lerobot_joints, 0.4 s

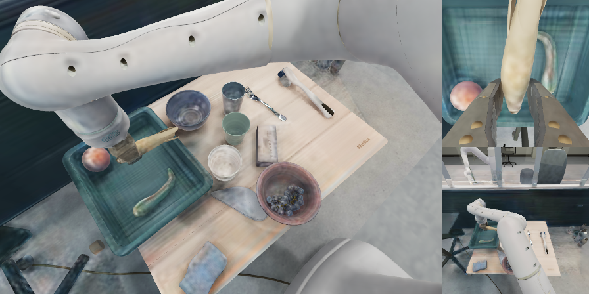R joints 28 57 47 44 -38 88 -29, 678 256 147, 1 1 -100, -100 0 -1, 30. Camera 369 239 617, 34 -30 -89, -65 -76 0
{"j1.pos": 28.4, "j2.pos": 57.3, "j3.pos": 46.8, "j4.pos": 43.9, "j5.pos": -37.6, "j6.pos": 88.3, "j7.pos": -28.6, "grip.pos": 19}

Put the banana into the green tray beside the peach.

{"j1.pos": 36.4, "j2.pos": 67.2, "j3.pos": 39.4, "j4.pos": 36.7, "j5.pos": -35.7, "j6.pos": 83.4, "j7.pos": -36.6, "grip.pos": 0}
